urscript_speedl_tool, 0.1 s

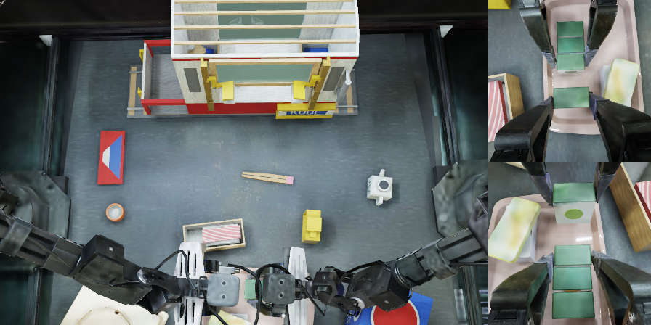R 19 943 3, -81 59 2, 3 0 100, 37. L -40 906 7, 57 82 -1, -2 0 -100, 37. Camera 976, 0 96 26, 100 0 0

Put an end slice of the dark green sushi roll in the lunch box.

speedl(in_tool([0.000, 0.000, 0.000, 0.00, 0.00, 0.00]), a=5) # right
rq_move(255) # right
speedl(in_tool([-0.001, -0.001, 0.004, 0.00, 0.00, 0.00]), a=5) # left
rq_move(255) # left
